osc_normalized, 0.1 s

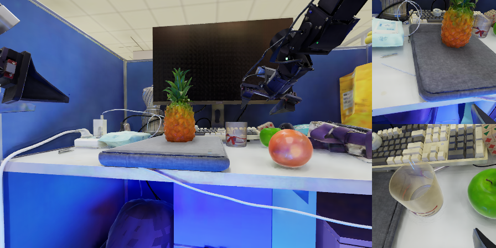R 507 -238 134, 83 16 -53, 2 -96 -26, 87. L 240 213 127, 89 -40 -21, -38 -92 12, 88. Camera -30 -18 99, 100 1 -2, 1 -100 0

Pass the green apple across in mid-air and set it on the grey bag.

[0.019, -0.035, -0.016, 0.023, 0.048, -0.064, -1.00, 0.000, 0.000, 0.000, 0.000, 0.000, 0.000, -1.00]
